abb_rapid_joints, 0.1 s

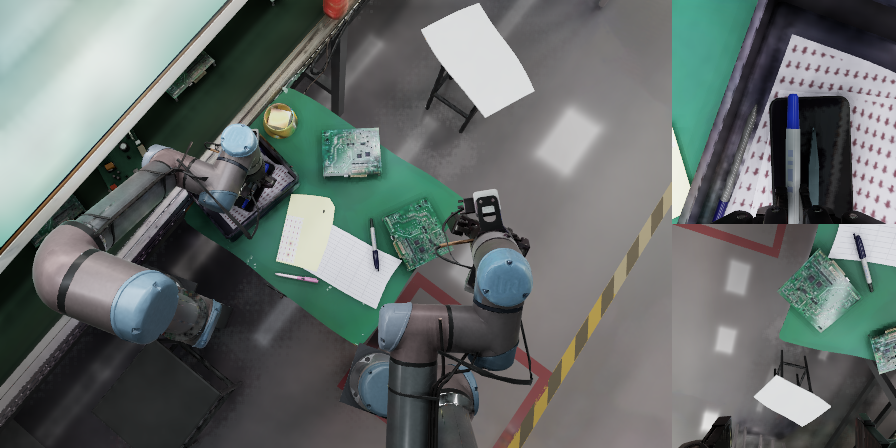R joints -72 -54 -111 -77 82 17, 379 -376 423, 49 -1 -87, 2 100 0, 88. L joints -91 -92 -131 -47 90 8, 395 174 55, 0 0 -100, 15 99 0, 10. Camera 65 -165 1467, 20 7 -98, 34 -94 1
T_ROB_R: MoveAbsJ [-72.4,-54.0,-111.5,-76.6,81.6,17.2], vmax, fine, tool0;
T_ROB_R: g_MoveTo 87.6;
T_ROB_L: MoveAbsJ [-91.1,-91.9,-131.5,-47.1,90.2,8.3], vmax, fine, tool0;
T_ROB_L: g_MoveTo 10.0;

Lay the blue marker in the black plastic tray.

T_ROB_L: MoveAbsJ [-91.1,-94.0,-132.6,-43.8,90.3,8.4], vmax, fine, tool0;
T_ROB_L: g_MoveTo 0.5;
